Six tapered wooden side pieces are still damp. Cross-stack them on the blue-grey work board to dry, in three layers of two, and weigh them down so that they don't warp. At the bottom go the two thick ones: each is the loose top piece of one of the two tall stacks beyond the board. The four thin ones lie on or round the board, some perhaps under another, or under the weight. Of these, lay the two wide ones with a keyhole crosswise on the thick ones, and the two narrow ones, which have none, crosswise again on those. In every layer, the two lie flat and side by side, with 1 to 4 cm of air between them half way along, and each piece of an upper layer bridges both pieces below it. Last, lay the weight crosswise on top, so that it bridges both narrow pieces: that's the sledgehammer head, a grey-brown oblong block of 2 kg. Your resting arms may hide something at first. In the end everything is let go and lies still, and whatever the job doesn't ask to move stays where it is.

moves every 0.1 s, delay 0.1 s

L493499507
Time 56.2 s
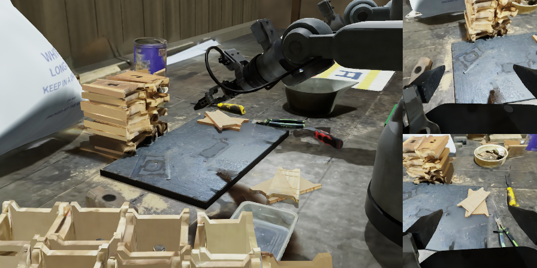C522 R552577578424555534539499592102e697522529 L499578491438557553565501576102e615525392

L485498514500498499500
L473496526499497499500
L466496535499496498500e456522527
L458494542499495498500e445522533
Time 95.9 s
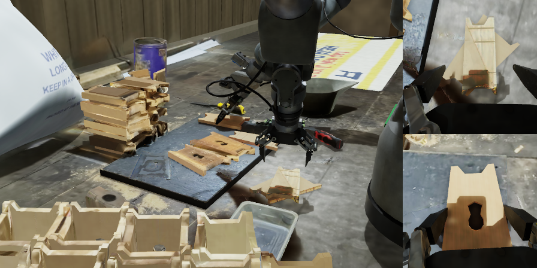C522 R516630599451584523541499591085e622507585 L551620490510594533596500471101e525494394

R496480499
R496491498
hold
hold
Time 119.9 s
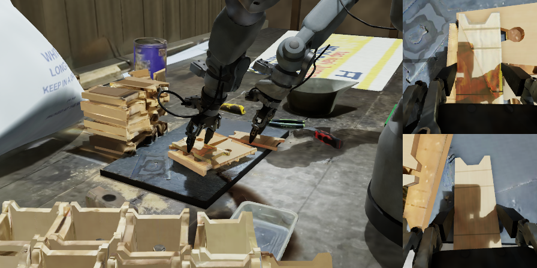C522 R541631558470594517548500588066e624504588 L494625527474594524570501572066e520503433

R499478500
R498473500
R497481499
R498492498
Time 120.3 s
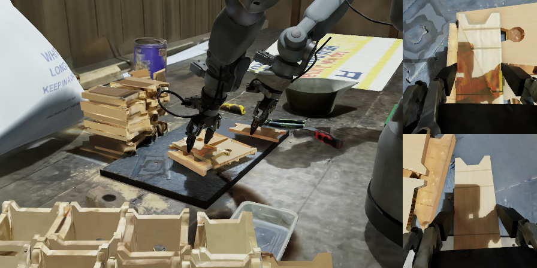C522 R541624558470594517548500588066e625502590 L494625527474594524570501572066e520503433

hold
hold
hold
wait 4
L500500500500499500514
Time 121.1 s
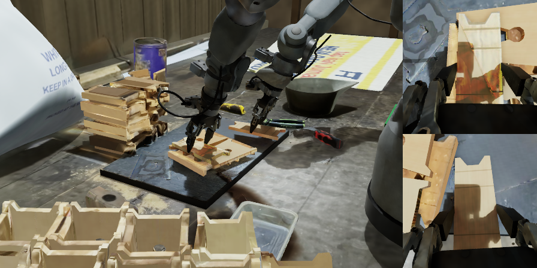C522 R541623558470594517548500588066e625501591 L494625527474594524570501572066e520503433

L500500500500499500514
L500500500500500500512
L499499499500500500505
hold
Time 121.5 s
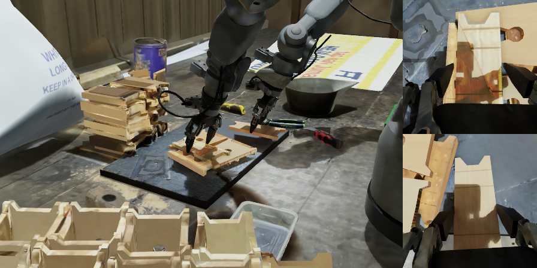C522 R541623558470594517548500588066e625501591 L494625527475594524569500572078e520503433

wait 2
L499496499
L499493500
R493495496500502500490 L499487501
R486490493500504500490 L499484501
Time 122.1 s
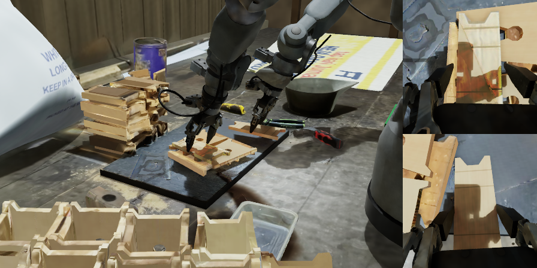C522 R541622558471594517549499587066e624501590 L495623527475594524569500572079e519502431

R472484484500507501490 L492481491
R466481481500509501490 L485479481
R456485475500511501490 L472483464
R451491474500512500490 L467488455e491477464
